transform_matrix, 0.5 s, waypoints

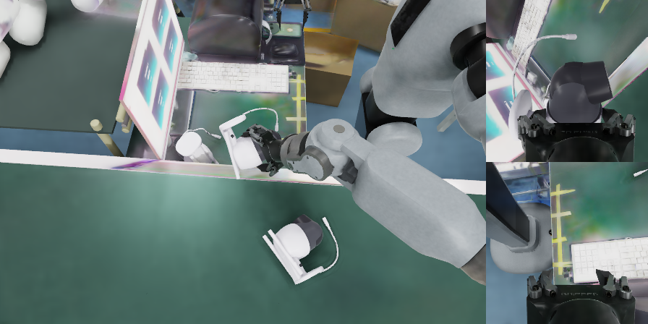R 299 -276 227, -8 30 -95, 99 -7 -10, 71. L 410 204 242, 51 -40 -76, -48 61 -64, 87. Camera 399 600 947, 3 -46 -89, -100 -7 0
right matrix: 0.092 0.993 -0.077 0.299 0.953 -0.065 0.297 -0.276 0.290 -0.101 -0.952 0.227; gripper: 0.071
left matrix: -0.716 -0.476 0.510 0.410 -0.688 0.606 -0.400 0.204 -0.118 -0.637 -0.761 0.242; gripper: 0.087

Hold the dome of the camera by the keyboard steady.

right matrix: 0.093 0.993 -0.077 0.299 0.953 -0.066 0.296 -0.276 0.288 -0.101 -0.952 0.227; gripper: 0.070
left matrix: -0.694 -0.526 0.492 0.391 -0.720 0.505 -0.476 0.183 0.003 -0.684 -0.729 0.234; gripper: 0.070
